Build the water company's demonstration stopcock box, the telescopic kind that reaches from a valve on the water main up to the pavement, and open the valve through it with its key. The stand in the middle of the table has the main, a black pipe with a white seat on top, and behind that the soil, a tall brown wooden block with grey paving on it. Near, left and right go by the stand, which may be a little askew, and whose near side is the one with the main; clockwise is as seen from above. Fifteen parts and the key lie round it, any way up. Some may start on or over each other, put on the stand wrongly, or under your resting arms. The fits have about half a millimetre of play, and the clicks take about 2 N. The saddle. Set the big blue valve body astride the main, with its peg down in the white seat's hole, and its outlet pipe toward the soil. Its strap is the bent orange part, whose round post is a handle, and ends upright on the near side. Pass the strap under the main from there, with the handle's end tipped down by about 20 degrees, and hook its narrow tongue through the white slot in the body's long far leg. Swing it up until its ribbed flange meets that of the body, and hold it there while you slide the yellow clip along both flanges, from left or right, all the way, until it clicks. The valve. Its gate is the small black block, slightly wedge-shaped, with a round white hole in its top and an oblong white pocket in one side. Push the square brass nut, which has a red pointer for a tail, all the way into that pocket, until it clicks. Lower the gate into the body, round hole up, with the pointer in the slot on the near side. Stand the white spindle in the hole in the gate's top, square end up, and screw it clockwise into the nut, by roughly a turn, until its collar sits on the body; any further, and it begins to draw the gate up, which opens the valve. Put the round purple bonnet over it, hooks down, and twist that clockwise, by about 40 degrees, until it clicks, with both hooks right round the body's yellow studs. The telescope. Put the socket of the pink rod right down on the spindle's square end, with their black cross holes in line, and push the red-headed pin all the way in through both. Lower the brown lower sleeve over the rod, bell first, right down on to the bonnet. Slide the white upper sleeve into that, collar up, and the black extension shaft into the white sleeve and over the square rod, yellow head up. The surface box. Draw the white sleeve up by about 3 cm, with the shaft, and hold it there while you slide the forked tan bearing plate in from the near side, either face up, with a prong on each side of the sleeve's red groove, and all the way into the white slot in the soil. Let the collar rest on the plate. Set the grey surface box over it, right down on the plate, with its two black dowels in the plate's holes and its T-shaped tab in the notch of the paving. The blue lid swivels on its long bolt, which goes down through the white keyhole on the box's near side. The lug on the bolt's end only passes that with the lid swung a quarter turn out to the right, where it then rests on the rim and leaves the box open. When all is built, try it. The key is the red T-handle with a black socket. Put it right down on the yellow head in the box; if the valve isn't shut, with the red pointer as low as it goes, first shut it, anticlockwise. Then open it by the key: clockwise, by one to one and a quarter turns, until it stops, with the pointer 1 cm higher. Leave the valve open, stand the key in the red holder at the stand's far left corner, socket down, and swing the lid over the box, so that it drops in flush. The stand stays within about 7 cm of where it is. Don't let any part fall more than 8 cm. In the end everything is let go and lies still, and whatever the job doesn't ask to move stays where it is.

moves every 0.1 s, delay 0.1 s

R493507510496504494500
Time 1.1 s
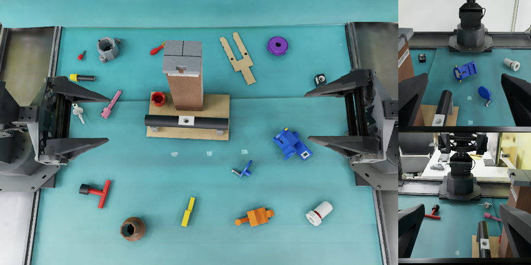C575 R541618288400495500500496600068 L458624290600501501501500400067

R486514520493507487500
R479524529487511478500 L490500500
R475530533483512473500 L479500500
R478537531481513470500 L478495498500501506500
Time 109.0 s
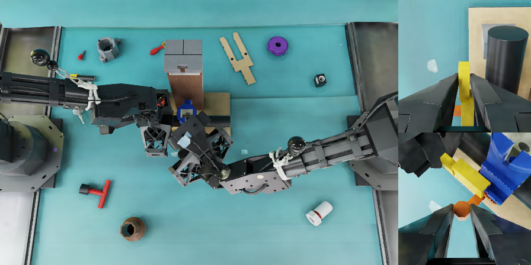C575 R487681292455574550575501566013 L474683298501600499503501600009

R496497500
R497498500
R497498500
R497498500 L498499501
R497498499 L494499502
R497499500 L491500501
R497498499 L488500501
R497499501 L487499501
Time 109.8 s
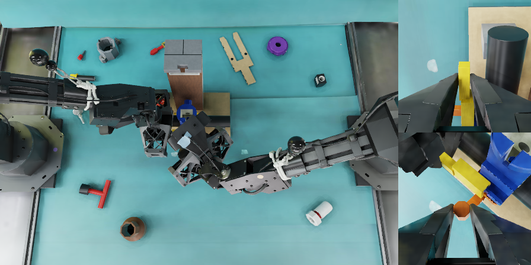C575 R487681292455574550575501567013 L474683298502600499503501600009

R498498500 L485499501
R499498500 L483501501
L481501501
L482501502
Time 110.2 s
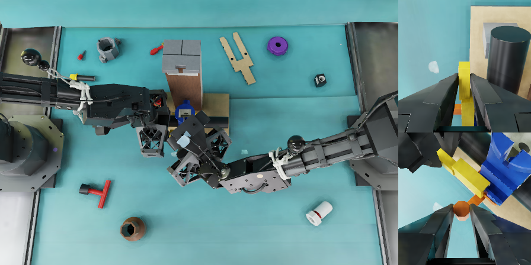C575 R486681292453573549574502567013 L473683298505600499503501600009

L483500502500499502492
R502501501 L485498502500499500492
R501500502 L487497502500499498492
L490496502500499496492
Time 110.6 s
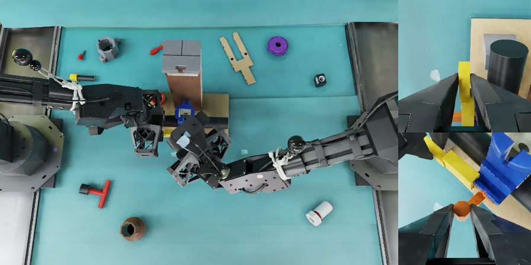C575 R486681292453573549574502567013 L469683298504600499503501600009

L493496502500499497492
L496497501
L497498501
L497498501
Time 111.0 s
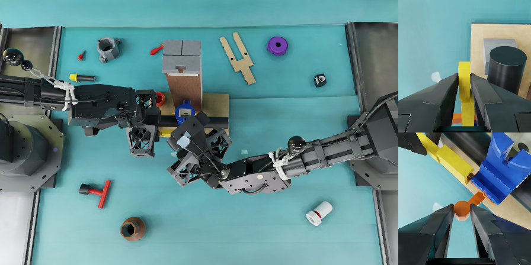C575 R486681292454573550574502567013 L468682298507600499503501600009

L496498501
L496498501
L496498501
L496498501
L497498501
L497500501
L498500501
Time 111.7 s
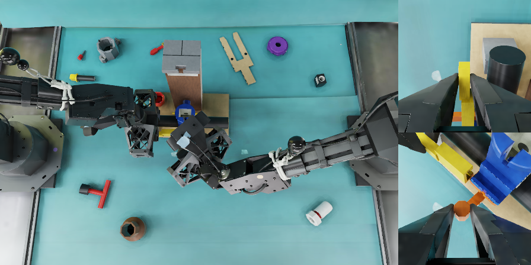C575 R486681292454573550574502567013 L468682298508600499503501600009

hold
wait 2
L500501501500501503492
L501501503500501506491
L503501504500502507492
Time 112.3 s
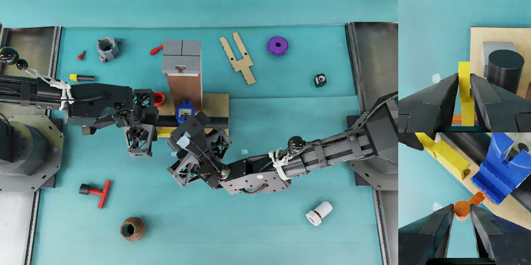C575 R486681292454573550574502567013 L467682298506600499503501600009

L504501504500502508492
L504499501500501505492
L503499500
L503500499
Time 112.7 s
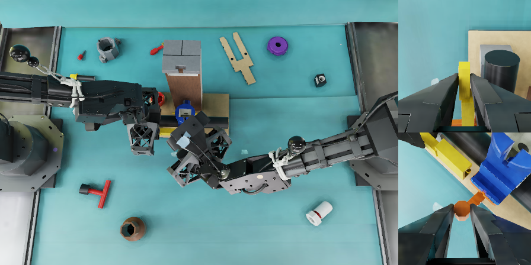C575 R486681292454573550574502567013 L467682299498600498504503600009

L504501499
L504501499
L504501500
L504500500
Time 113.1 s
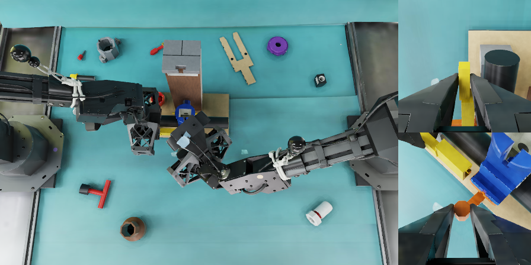C575 R486681292454573550574502567013 L467682299498600498504503600009

L502500499
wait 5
L501500499
L503500498
L501500499
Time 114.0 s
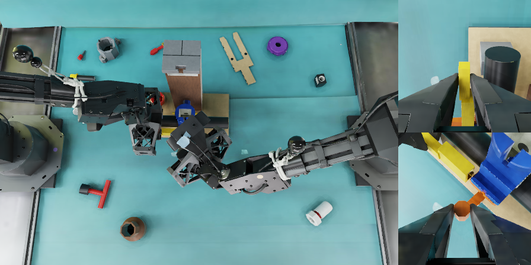C575 R486681292454573550574502567013 L468682299498600498504502600009

L500500501
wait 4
L501500500
L503500500
L504500499
L504500499
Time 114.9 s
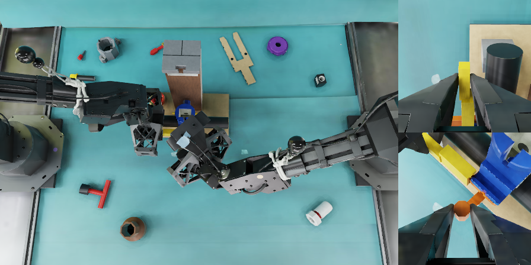C575 R486681292454573550574502567013 L469682298498600498504502600009

L503501498
L504501498
L507500498
L509501498
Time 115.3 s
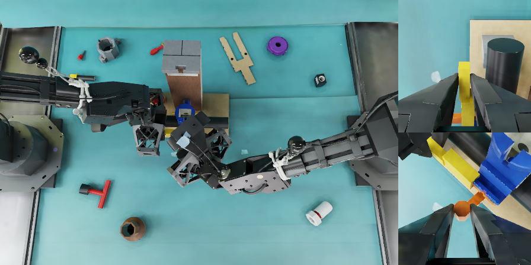C575 R486681292454573550574502567013 L470682298498600498505502600009

L511501499500499499492
L510501498
L507500498
L507501499
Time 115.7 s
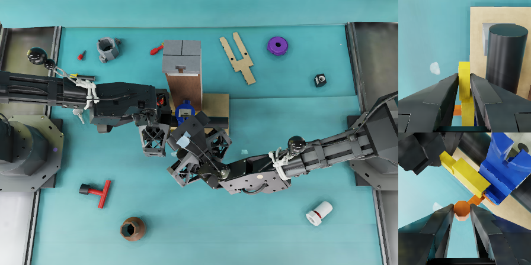C575 R486681292454573550574502567013 L473682298498600498504502600009

L509501499
L509500499
L510500498
L512499498
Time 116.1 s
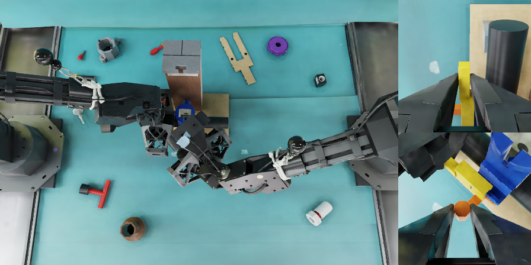C575 R487681292454573550574501567013 L474682298496600498504502600009

L512499498
L513499499
L500500500500500500492
L500500500
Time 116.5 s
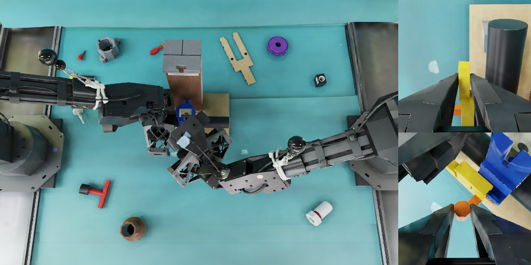C575 R487681292454574550575501567013 L474682298495600498504502600009

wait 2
L503499499
L504499499500499500492
L506499498
L509498498500500500492
L509499498
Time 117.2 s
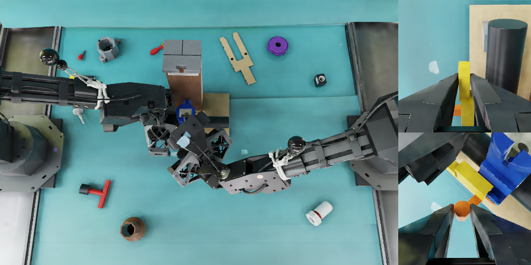C575 R487681292454574550575501567013 L474682298493600498504502600009

L511498498
L512498498500500499492
L513498498
R498499499 L513498498500500497492
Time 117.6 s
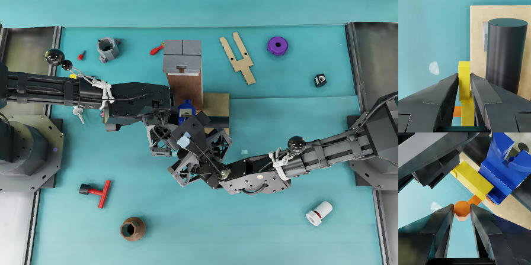C575 R487681292454574550575501567013 L475682298490599498504503600009

L513498499500499496492
L500500500500500500492
hold
R498499499
R498500499
L501499499501500499492
L501498497499501499492
L501497497
L502497498
R498500499 L501498498
L501498499
L502497499
R498499500 L501498498
R498500499 L501498499
L501498499
R498500499 L501498498
L502498499
R498500499 L502497498
R498500499 L501498499
R498500499 L501497499499500499506
R498500499 L501496498
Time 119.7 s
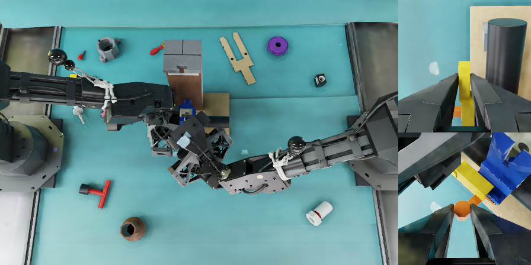C575 R487681292455574550575501566013 L475682298489599497504503600009

L501496498
L501496498
R498499500 L503495498
R498499499 L505496498
L507496499
L509495499
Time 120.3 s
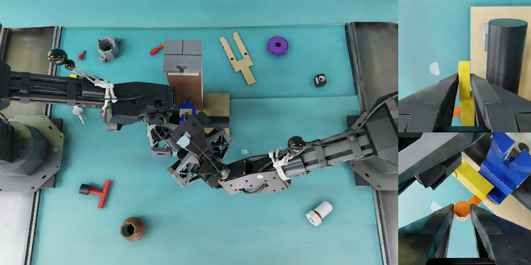C575 R487681292454574550575501567013 L475682298488599497504503600009

L510496499
L512496499
L513496498500500496500
L500500500500500500500
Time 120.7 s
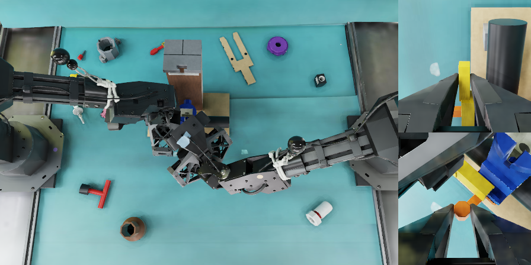C575 R487681292454574550575501567013 L475682298486599497504504600009

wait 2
R498499499
R498499499 L501499501500500493490
L500499501499500486491
L501498501500500481514
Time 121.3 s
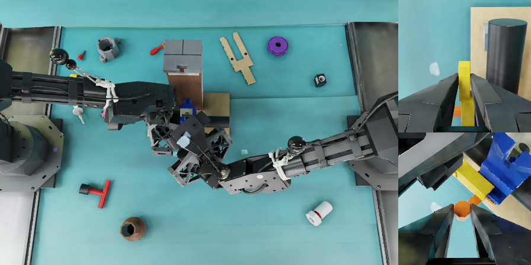C575 R487681292454574550575501566013 L475682298490599497504504600009

L502497501500499480500
L501498501500498479500
L497499504501498479496
L495500505501498481494
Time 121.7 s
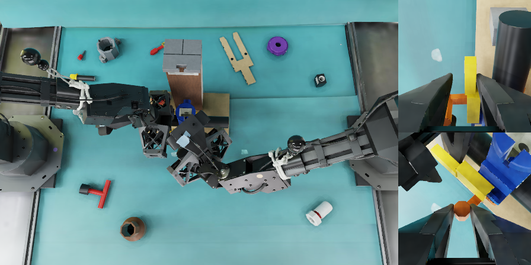C575 R487681292454573550575501567013 L476683297514599497505503600021

L495501503501499483500
L495501502501499487500
L495500503501499489500
L496501501500499494500
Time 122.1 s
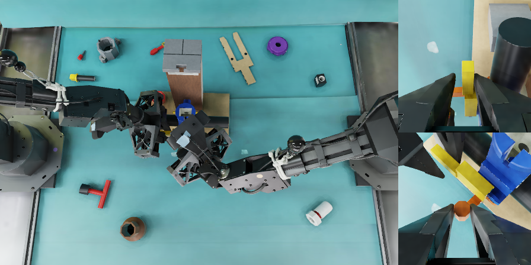C575 R486681293454573550575502567013 L476683298533594498504501600016

L497501500
L498501500
L496502501
L496502501
